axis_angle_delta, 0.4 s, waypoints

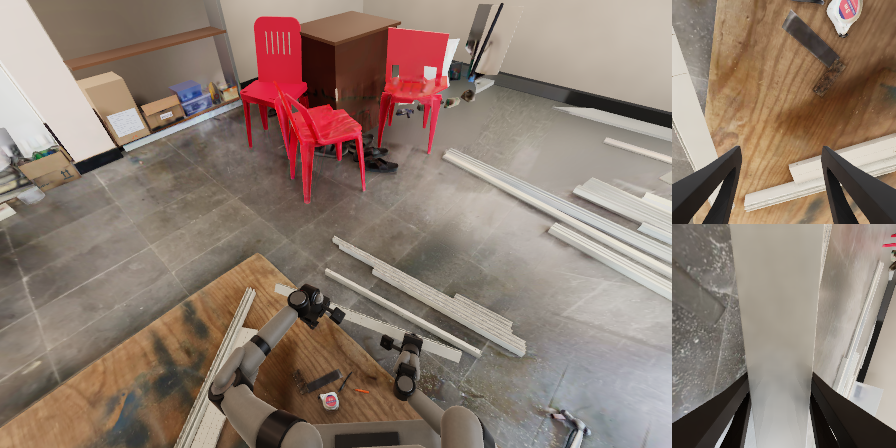R 462 -199 172, 73 -29 -61, 57 -23 79, 40. L 487 165 298, -9 3 -100, -88 47 9, 60. Camera -48 72 1340, 70 1 -71, -1 -100 -3

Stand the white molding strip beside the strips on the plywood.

right position: 0.3 2.5 3.3; rotation: -0.32 -0.90 0.28 13.9; gripper: 0.0
left position: 2.2 -4.2 -0.1; rotation: 0.20 0.27 0.94 5.9; gripper: 5.3
